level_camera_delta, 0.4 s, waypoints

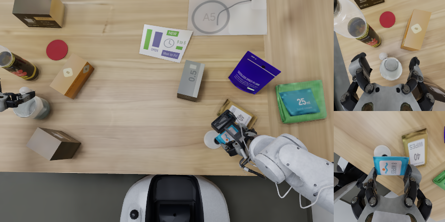R 188 778 39, -24 94 25, 75 2 66, 77. L -533 713 202, 15 76 64, 96 5 -28, 107. Camera 866, -4 98 17, 100 4 0

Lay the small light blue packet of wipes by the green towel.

R597526463494517494479 L500500500500500500501
